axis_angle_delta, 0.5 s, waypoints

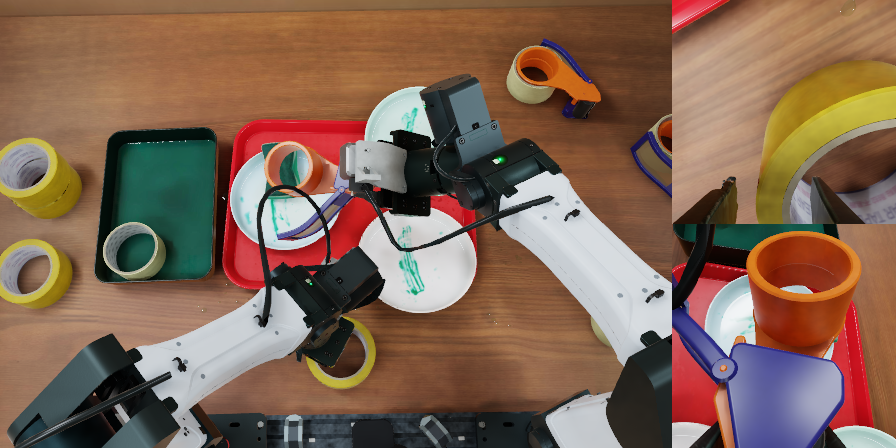R 330 10 194, 21 69 -69, 96 -2 28, 37. L 143 82 47, 0 0 -100, -48 -88 0, 35. Camera 27 36 890, 33 1 -94, 0 -100 -2

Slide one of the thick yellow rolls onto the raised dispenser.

right position: 0.0 0.0 0.0; rotation: -0.45 0.86 -0.23 0.1; gripper: 0.0
left position: 0.0 0.0 0.0; rotation: 0.75 0.66 -0.04 0.1; gripper: 0.0
